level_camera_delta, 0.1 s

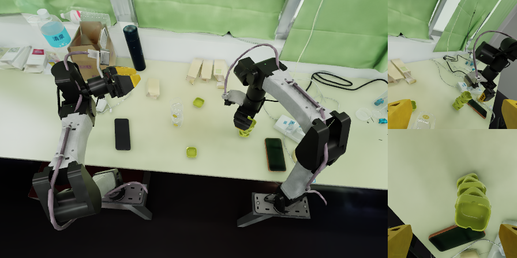R 210 691 425, 1 100 -2, 51 1 86, 78. L -175 518 471, 90 0 43, 37 -52 -77, 78. Camera 852, 2 88 48, 100 -2 0

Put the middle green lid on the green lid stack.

R463499486501490505500 L500500500500500500500
